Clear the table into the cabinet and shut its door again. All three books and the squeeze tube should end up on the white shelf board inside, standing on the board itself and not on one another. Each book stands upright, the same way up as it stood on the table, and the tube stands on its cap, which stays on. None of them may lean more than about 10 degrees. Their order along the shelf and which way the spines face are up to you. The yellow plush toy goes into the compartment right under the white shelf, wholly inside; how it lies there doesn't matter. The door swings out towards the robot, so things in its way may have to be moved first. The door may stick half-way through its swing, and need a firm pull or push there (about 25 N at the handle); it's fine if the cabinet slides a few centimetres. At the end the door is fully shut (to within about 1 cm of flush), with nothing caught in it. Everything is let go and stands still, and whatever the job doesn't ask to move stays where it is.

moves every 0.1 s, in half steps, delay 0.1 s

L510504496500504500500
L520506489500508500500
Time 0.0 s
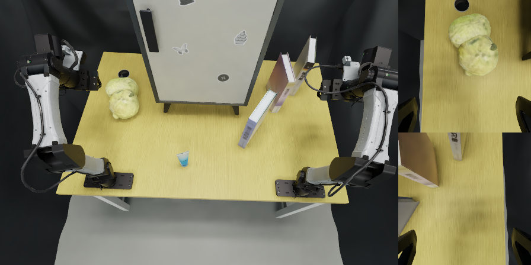C564 R621674379501589545600501495098 L398673387503589545600498496098

L545516474498516500494
L568516461500526502494
L597522441502538502489
L611526433504544502492
R486500499 L621534424506550502487
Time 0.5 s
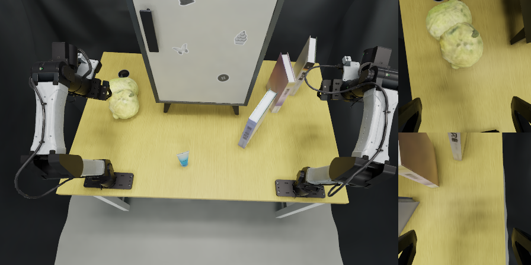C564 R621674379501589545600501495098 L411679380511591541598498478087

R472500499 L621538426506552500491
R434500495498506500500 L619540426508552498488
R403498491498510500500 L619542428508552496492
R371498484500516500494 L619542430510550496487
R359500477500524500494 L619542430510550494491
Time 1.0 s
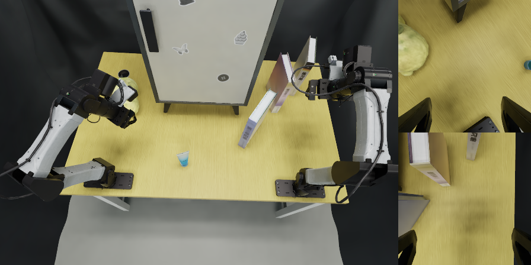C564 R607674379499590544600501500097 L438689361527591532578499437067

R357506475504530500494 L619542430512548489495
R363510479508534498500 L621542432511544487500
R371514480510544496500 L621540430511542483500
R377514480514552495500 L623538430511538481500
R405510480516558497500 L612542447509528482500
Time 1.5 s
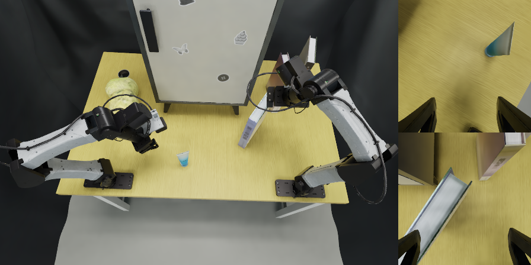C564 R570676374501589546600500498091 L461700342539590520545500411060

R431510479516558497500 L602544461507520484500
R471510487514550497500 L575532486505508484500
R494510492512540495500 L558522501505500486500
R512504497510528496500 L536506506505498486500
R516498499508518494500 L524498507504496490500
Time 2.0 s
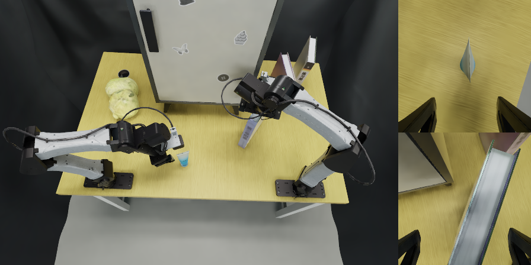C564 R554681370511587549597502475091 L475710335545588516532501405060

R516498499504512492500 L514496505502496492500
R516498499502506490500 L510496504502498494500
R516498499502504490500 L508498504
R514496499502502490500 L506498502
R512496499502502492500 L504498502
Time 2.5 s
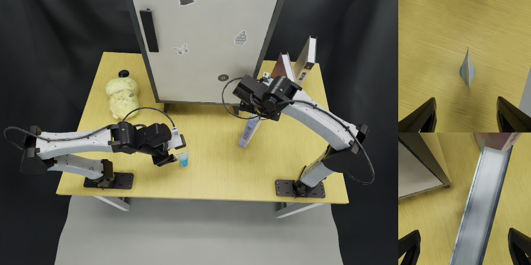C564 R555681370514586549595502469091 L477710335548586517532501405060

R506496500502502494500
R504498500
hold
hold
hold
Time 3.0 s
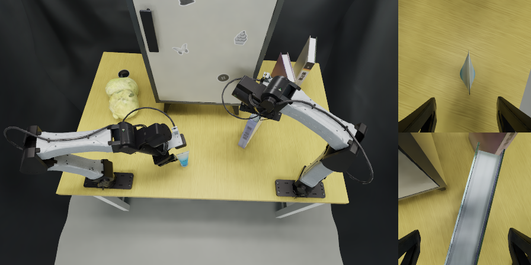C564 R556680370517585550595499468091 L478710336549585518533501406060

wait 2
R502508504 L506510502
R506518508 L514520503
R513538517 L530542507
R519554523 L543558510
R523556529 L545566512500498500484
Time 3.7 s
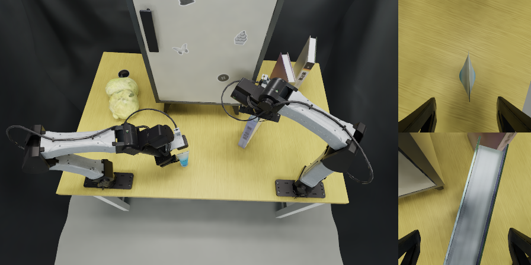C564 R557685370519585549595497468091 L479714336548586517533501406060

R520554533504498508500 L541564512502498496484
R509542530504496510500 L535546510502498492486
R503532526504494510500 L530534509502500492493
R495514518504494510500 L526514509502500492500
R494504510502496510500 L520504507502500494500
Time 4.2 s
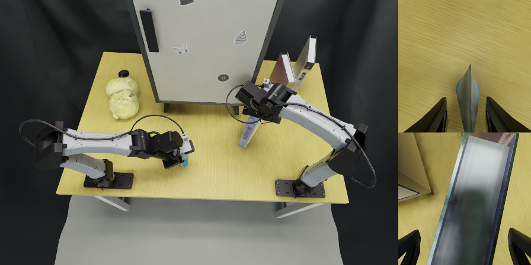C564 R562695375521585549594495467091 L484727337546587518533501406039

R494498504502496510460 L510500506502500496471
R498500502500498508460 L506500504500500498471
R498502500498498506460 L502502502500500500486
R500504498498498506460 L500502502500500500492
R498506496496496504460 L500502502500500500492
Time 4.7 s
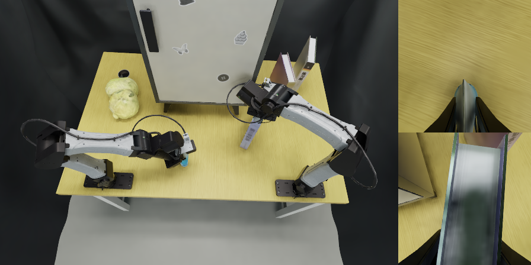C564 R562694376519584551595498468040 L486726338548586518534501406018

R498508498496498502464 L500502502500500500492
R498508498496498500464
R498508498496498500464
R498508498
R498508498
R498508498 L500492498
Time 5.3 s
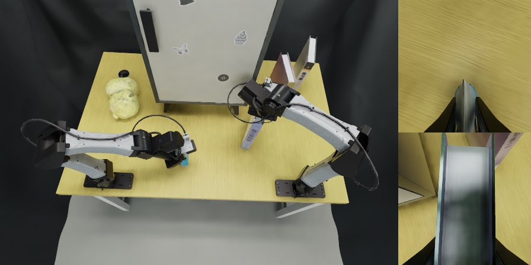C564 R562694376517584551595499468038 L486727338549585518534501406018

R498508498 L498480498
R498500498 L492472492500516500490
R498492498 L483464487500530500490
R498472498 L471464475500556500490
R498452498 L464464466498576498490
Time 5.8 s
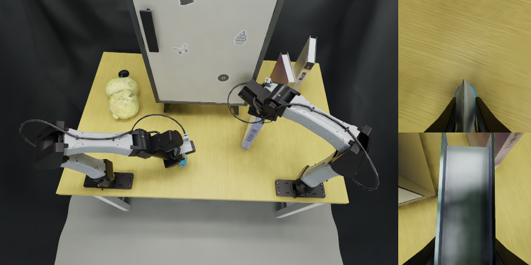C564 R562694376517585550595499469037 L484726337548586515527502404018

R498446500 L460470454498592496490
R502438500 L455480444498602496490
R506440504510502504490 L453486438498604496490
R508444508514504503490 L453486436496602496490
R509446514518504501490 L461492444496584494490
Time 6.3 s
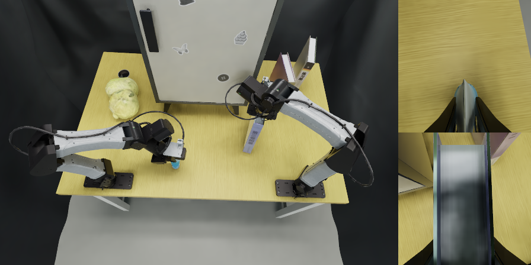C564 R561693374516589543596496471036 L476724333548587490478501402018

R509446516520504503490 L474498453494566492490
R509446516520504503490 L488504465494542492490
R509446516520504503490 L493512474494526494490
R507448518520504503490 L495508478492516496490
R507454518520504503490 L499500484492510496490
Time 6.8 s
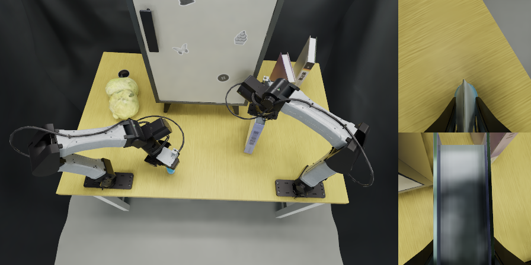C564 R561692373517589542596496471036 L473726328544587476450502414018

R507464516518504501490 L495500486492508498490
R509476512514504499490 L493500486492506500490
R506484510510504500490 L493498486492504500490
R502490506506504500490 L493498486492504500490
R500494504 L493500488492502500490
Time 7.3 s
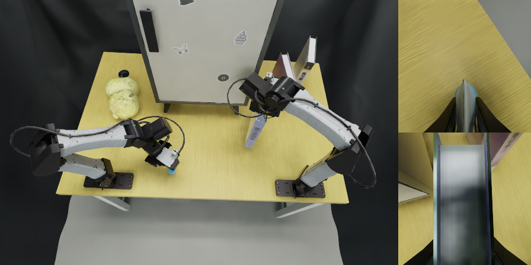C564 R562687375517586548595498470036 L473726327544586475447502415018

L494500490494502500490
L494498492
L494500494
L496500496
L496500498
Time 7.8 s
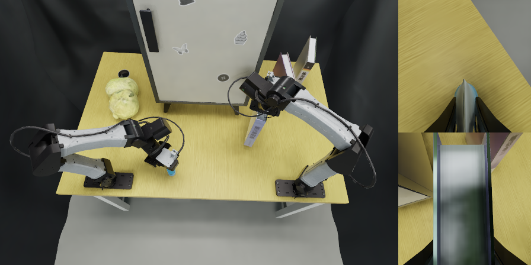C564 R562686376517585549595499469036 L473726326544585472446500416018

hold
hold
hold
hold
hold
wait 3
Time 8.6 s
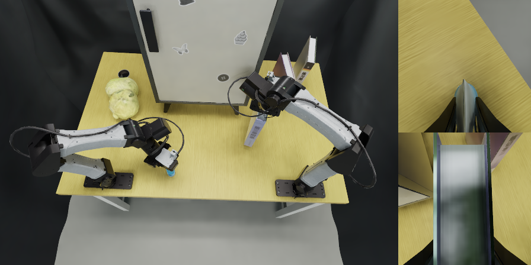C564 R562686376517585549595499469036 L472726326544585471446500416018

hold
L500500502502500502523
L500500502502500502523
L502498502502500500516
L508496506
L508496506
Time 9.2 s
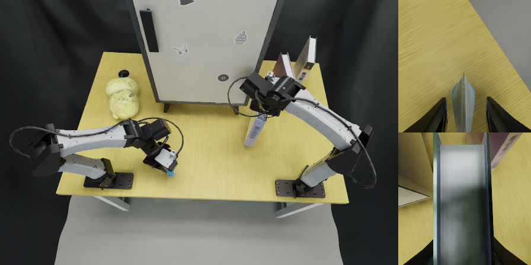C564 R562686376517585549595499469036 L471727325542586471446498416040

L508496506
L506484508
L502472508
L495438512
L489406517
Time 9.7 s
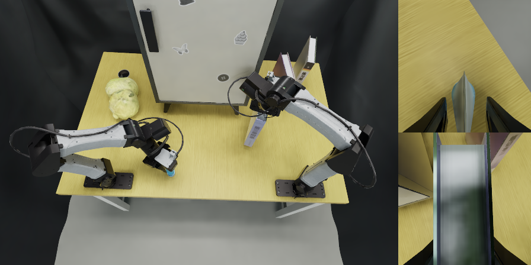C564 R562686376517585549595499469036 L471726326542586471446498416040

L489378521500494492500
L485370517494490490500
L483366527481474475500
L486362537472460459500
L488354551469450445500
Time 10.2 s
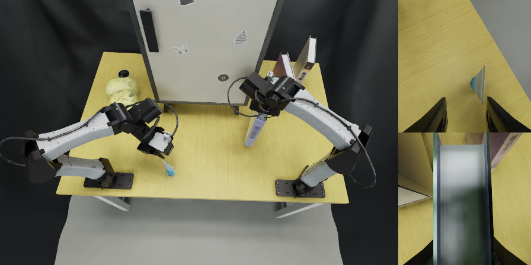C564 R562687376517585549595499469036 L470703334554581478457504410040

L497342556471448433500
L501334564477452429500
L501330572482456425500
L498324578490462426495
L490322583496468426495
